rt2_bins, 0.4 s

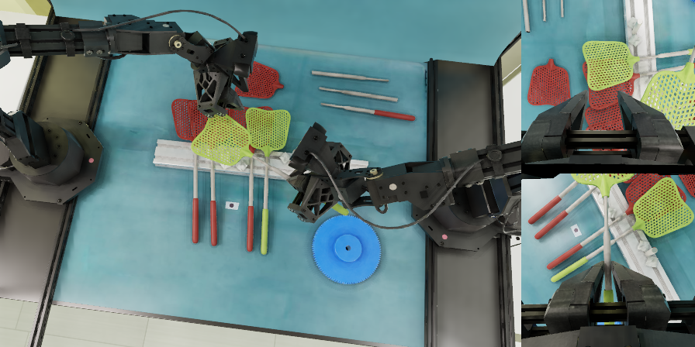R -20 -79 154, 23 59 -78, 91 -42 -5, 8. L 140 43 165, -4 -55 -83, -100 8 0, 35. Camera -239 -27 897, 29 2 -96, 11 -99 1

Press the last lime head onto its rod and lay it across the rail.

0 127 122 124 131 128 90 255 173 128 114 127 129 124 109
